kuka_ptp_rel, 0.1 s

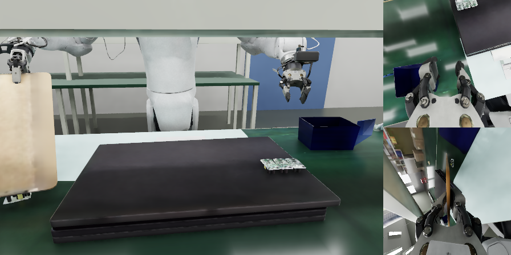R joints -142 -54 152 -128 41 37 36, 300 -458 243, 78 17 -60, -56 -21 -80, 5. L joints 133 -53 -130 -124 37 -19 -40, 319 425 179, 72 -18 -67, -25 -97 0, 40. Camera 1114 -11 353, -94 10 -31, 10 99 0

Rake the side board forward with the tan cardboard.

R: PTP_REL {A1 1.03, A2 -1.55, A3 -1.66, A4 -1.23, A5 -0.07, A6 -2.36, A7 -1.07}
R: GRIP(0.0)
L: GRIP(40.5)
